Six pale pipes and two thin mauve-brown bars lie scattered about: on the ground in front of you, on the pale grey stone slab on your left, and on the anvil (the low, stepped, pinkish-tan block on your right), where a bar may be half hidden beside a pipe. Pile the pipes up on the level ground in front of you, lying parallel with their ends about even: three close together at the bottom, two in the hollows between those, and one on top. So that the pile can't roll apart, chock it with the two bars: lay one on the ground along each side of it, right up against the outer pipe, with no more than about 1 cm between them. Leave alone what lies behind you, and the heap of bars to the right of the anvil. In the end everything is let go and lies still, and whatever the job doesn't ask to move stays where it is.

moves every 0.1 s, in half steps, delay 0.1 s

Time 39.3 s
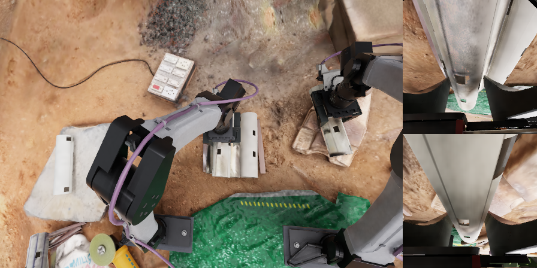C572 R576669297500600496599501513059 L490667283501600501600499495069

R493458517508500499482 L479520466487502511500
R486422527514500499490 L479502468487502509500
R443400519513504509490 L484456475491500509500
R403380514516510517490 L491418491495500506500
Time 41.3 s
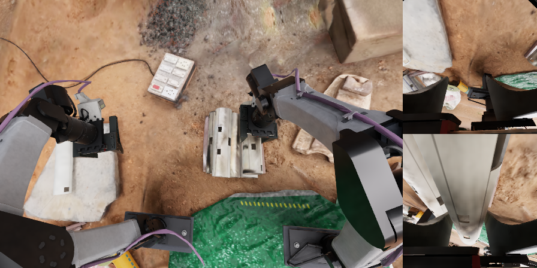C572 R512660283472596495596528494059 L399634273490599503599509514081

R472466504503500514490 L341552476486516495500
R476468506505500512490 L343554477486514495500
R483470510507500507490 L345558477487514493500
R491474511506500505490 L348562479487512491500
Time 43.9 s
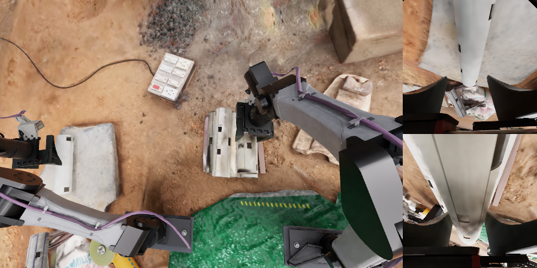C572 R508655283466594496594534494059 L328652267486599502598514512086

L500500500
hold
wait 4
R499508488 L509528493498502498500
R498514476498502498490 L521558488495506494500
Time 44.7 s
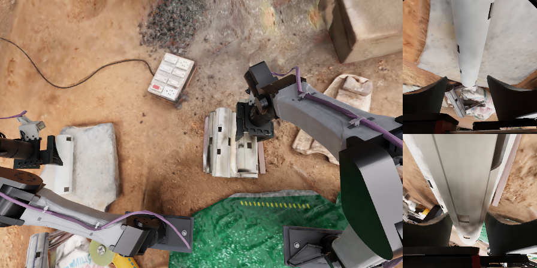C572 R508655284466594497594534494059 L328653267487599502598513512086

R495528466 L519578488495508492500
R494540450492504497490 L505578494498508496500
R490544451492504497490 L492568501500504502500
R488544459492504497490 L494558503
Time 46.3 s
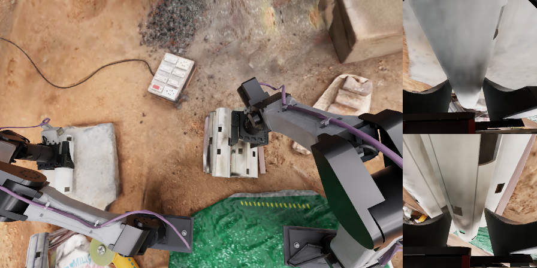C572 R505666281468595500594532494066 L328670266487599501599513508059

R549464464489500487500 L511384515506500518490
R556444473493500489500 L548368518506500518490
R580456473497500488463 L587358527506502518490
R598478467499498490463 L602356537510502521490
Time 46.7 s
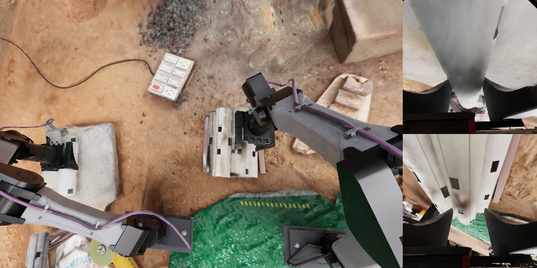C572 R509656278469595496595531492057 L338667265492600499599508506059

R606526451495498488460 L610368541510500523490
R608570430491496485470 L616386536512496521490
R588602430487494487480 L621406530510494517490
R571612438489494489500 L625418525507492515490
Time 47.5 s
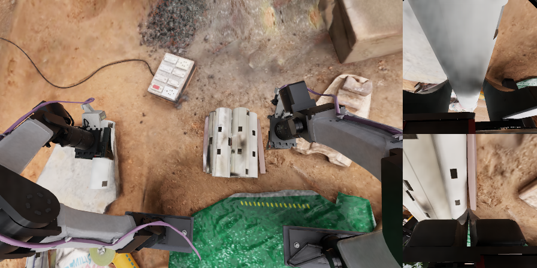C572 R526666278467594509594533496000 L388651273494600500600506498059

R527570439479498494500 L635436524511488511490
R525554440479498494500 L637440524511488509490
R525548436479500492500 L639444524511486507490
R525546438479500492500 L641446524512486505490
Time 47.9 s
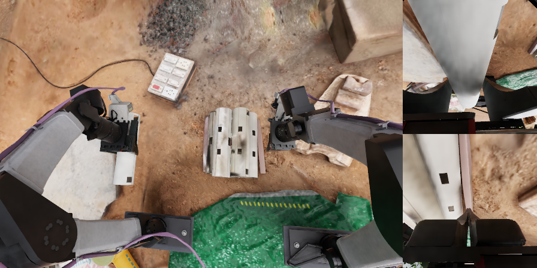C572 R527671278466594509594535497000 L415646276495600499600505494059

R525546436479500490500 L645446526512486503490
R525546438479500490500 L647444525512486501490
R522538448481500492500 L649442531514484499490
R516522473489500493500 L653436547520484498490
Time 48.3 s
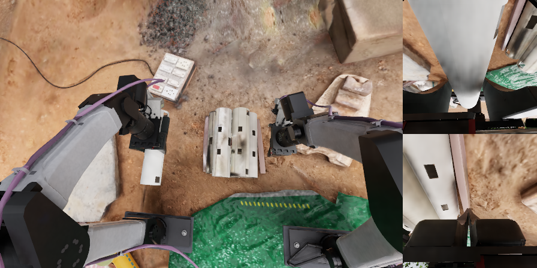C572 R529675271467594501594533494000 L444643275496600495600503491059

R511510489497500494500 L657440551520484496490
R507504493 L658450542514484495490
R506502495 L658466534508484495490
L660474534508484497490
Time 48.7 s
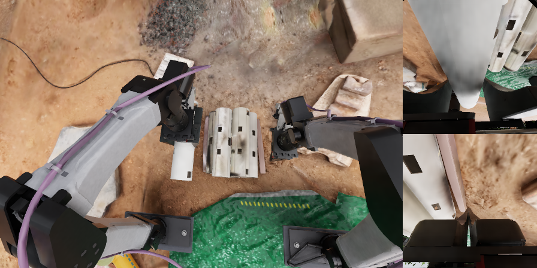C572 R530677270469595500595531494000 L470638278497600498599503490059

L650488535508484497490
L639496532510486495490
L603504527508488495490
L572506524508490495490
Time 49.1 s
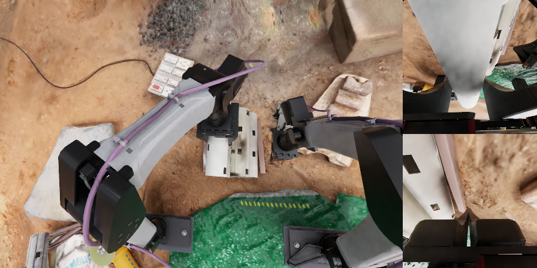C572 R530677270469595500595531494000 L490642280497600496600503491059

L542492524510492495490
L527478530512492495490
L521466530513494493490
L519464530513496493490
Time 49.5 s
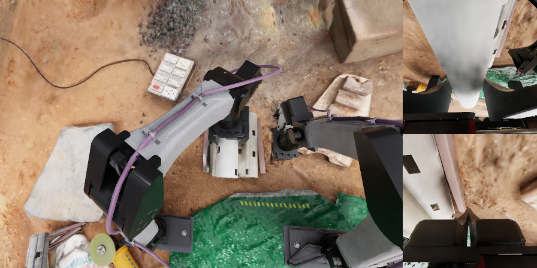C572 R530677270469595500595531494000 L496646279496600494600504493059

L517466529513496493490
L516466527513496493490
L512470523512498495490
L507476515508498497490
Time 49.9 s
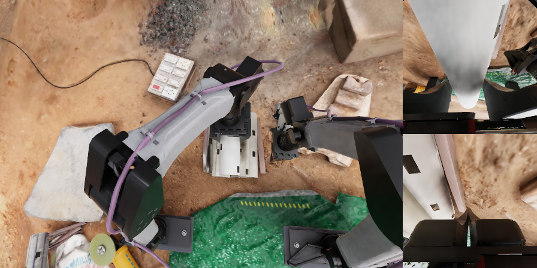C572 R530677270469595500595531494000 L497645281498600496600502494059

L503482508506500499490
L500486504
L498490502
L498490502
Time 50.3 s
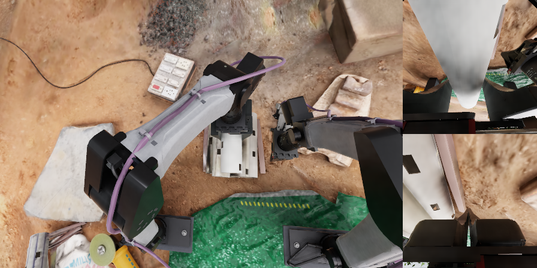C572 R530677270469595500595531494000 L498643282498600497600501495059

L500490502
L500490502
L500490502
L500492502
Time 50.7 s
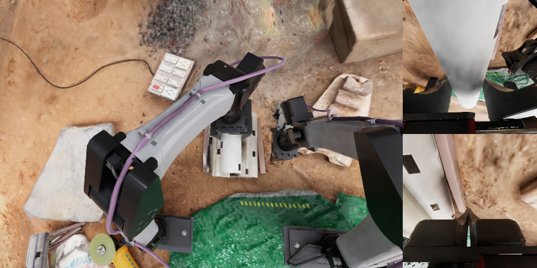C572 R530677270469595500595531494000 L498643283498600498600502495059

L502494502
hold
hold
hold
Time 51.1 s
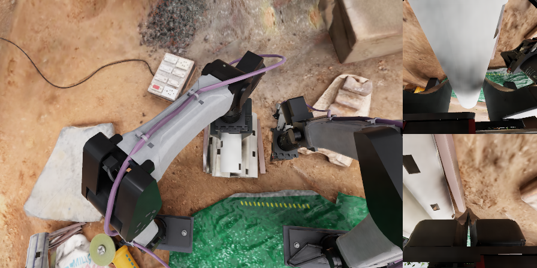C572 R530677270469595500595531494000 L498642283499600499600501495059

hold
R494512503506504503500
R490524505512506505500
R488534495513508507500
R486538481507508507500
R484532475498506504500
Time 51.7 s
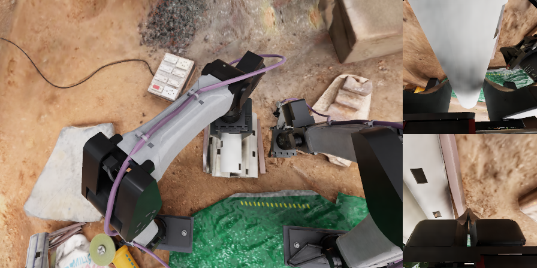C572 R529679274467594512594534496000 L498642283499600499600501495059

R479526472490506503500
R475522472488504503500
R472518474490502503500
R472518476490502501500
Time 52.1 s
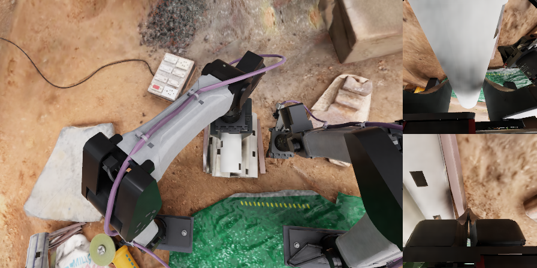C572 R527681274466593514594535495000 L498642283499600499600501495059

R470516479492502501500
R476516482492502501500
R483516483492502501500
R491516485492502501500
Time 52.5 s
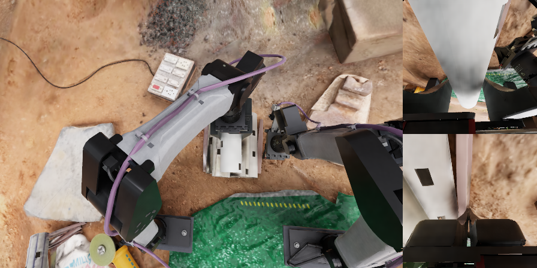C572 R524681273466593514593535494000 L498642283499600499600501495059

R491516487494500501500
R509500485
R527486484
R557448483 L495516490
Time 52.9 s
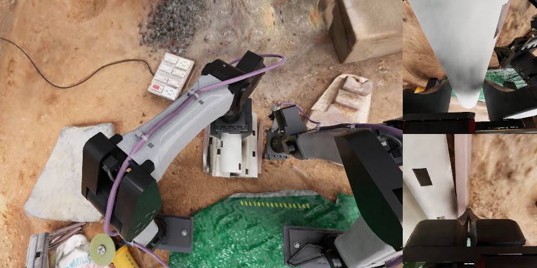C572 R525681272467593512594534493000 L498642283499600499600501495059

R580412491 L490532483
R589380502508496505515 L486552475
R589372504510492505515 L479564466
R583374511512488505540 L481562470494500505490
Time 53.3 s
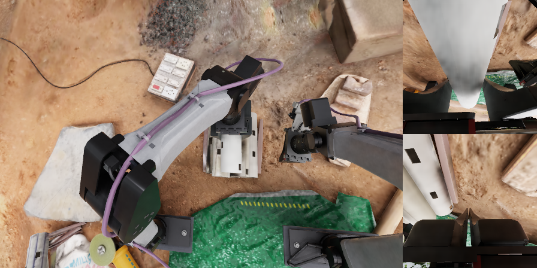C572 R538667268468595507594532486008 L498646283500600501600500495059

R580380521517488507540 L486558475494500503490
R562406521516488505540 L490548481
R546430516514488505539 L488544481494500505490
R521460512510488505527 L479552472489500511490
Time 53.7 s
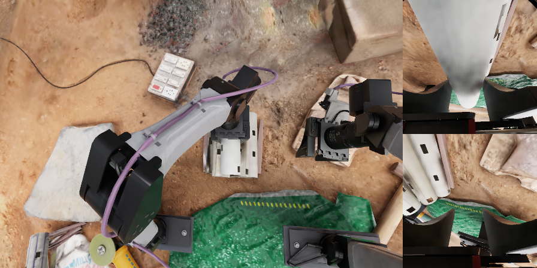C572 R551649268468594509594533488067 L497652282501600502600499495059

R509478511508492505511 L471562464485500515490
R501486508508494505500 L471558466485500515514
R499488506506496505500 L473552468487500513511
R499488506506498503500 L477546470487500511509
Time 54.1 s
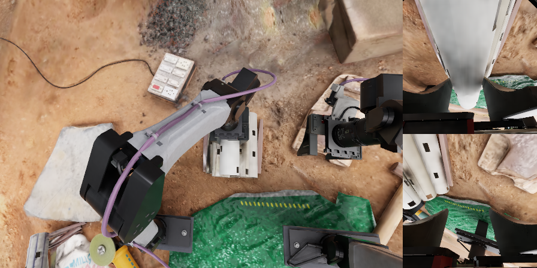C572 R554647269467594509594534492086 L496653281500600502600500495065

R497488506504498504500 L477544470487500511500
R497490506 L477522472487500511500
R499494506 L479500472487500511500
R500496504 L482452481491500509500
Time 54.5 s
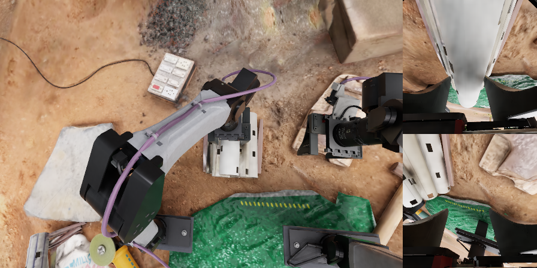C572 R553646270466593510593535493086 L496652280499600500600501495070

L487412493499500506500
L451400512508500503508
L416412529514502501508
L367460538512502505511
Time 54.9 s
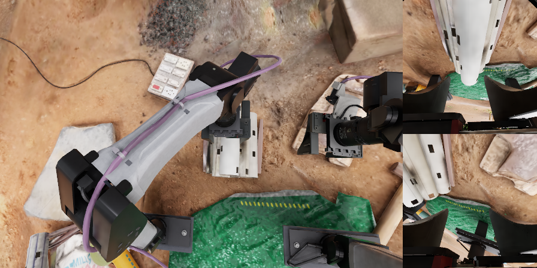C572 R553646270465593511593536493086 L493634280500600502600500495075

L341502546508502505507
L340550532503506510506
L351580519497510510500
L390586502493514511500
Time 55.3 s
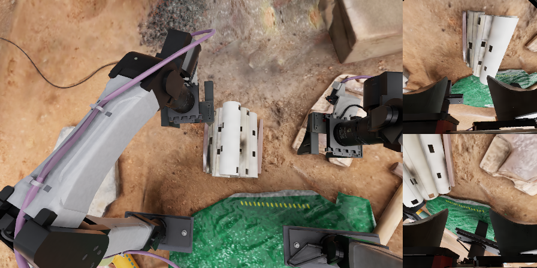C572 R553645270465593511593536493086 L468627292503598517600497500086

L421578493491514509500
L456562484489512507500
L476552478486508505500
L486548475486506503500
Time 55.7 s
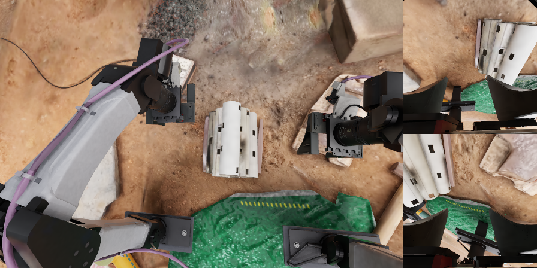C572 R553645270465593511593536493086 L460631294502598519600499496086

L488546475486502503500
L488546475486502503500
L488546475484500503500
L490540479486500503500
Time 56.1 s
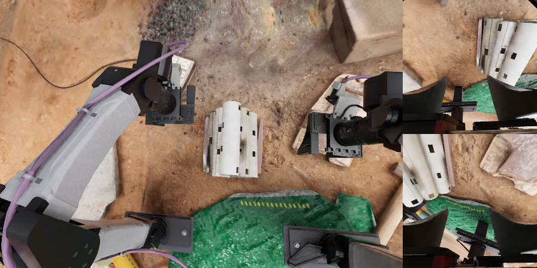C572 R553645270465593511593536493086 L458633292501598518600500494086

L495530486490500503500
L497524492492500501500
L499518494494500501500
L500512498
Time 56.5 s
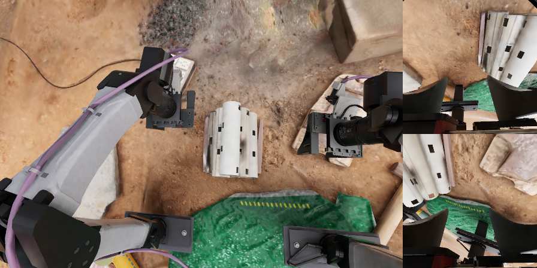C572 R553645270465593511593536493086 L458636291500599515600501494086

L500504500
hold
hold
hold
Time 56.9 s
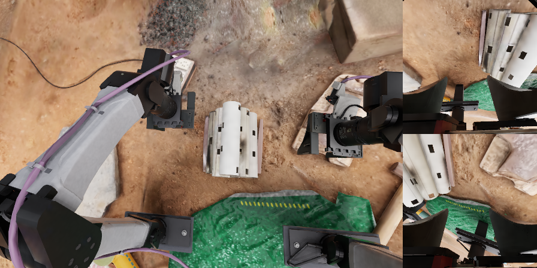C572 R553645270465593511593536493086 L458637291500599514600501494086

hold
hold
hold
hold
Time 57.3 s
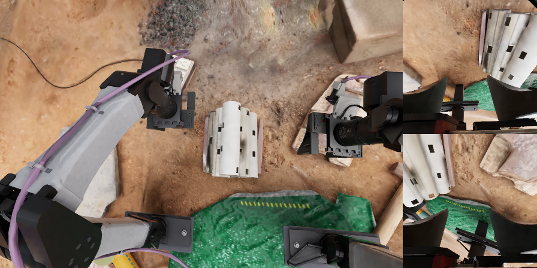C572 R553645270465593511593536493086 L458637291500599514600501494086

hold
hold
hold
hold
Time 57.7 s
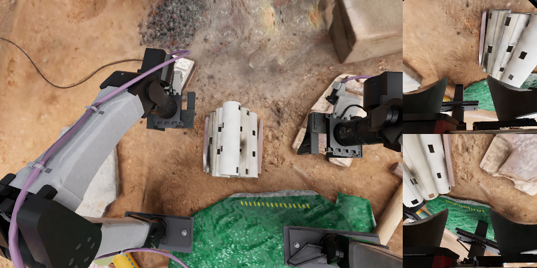C572 R553645270465593511593536493086 L458637291500599514600501494086

hold
hold
hold
hold
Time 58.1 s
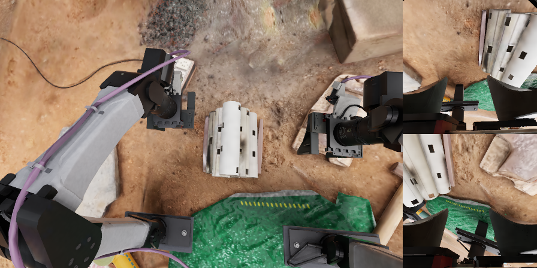C572 R553645270465593511593536493086 L458637291500599514600501494086

done
